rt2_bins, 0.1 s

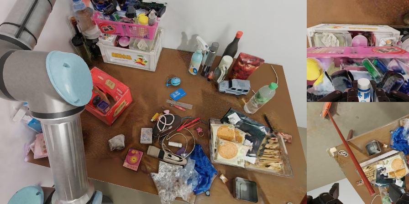R 372 -372 434, 47 -1 -88, 3 100 1, 87. L 801 620 357, 37 15 -92, -39 92 0, 25. Camera 231 5 809, 42 30 -86, 58 -81 0

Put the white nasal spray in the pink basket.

0 128 128 128 128 128 128 0 128 128 127 128 128 128 254
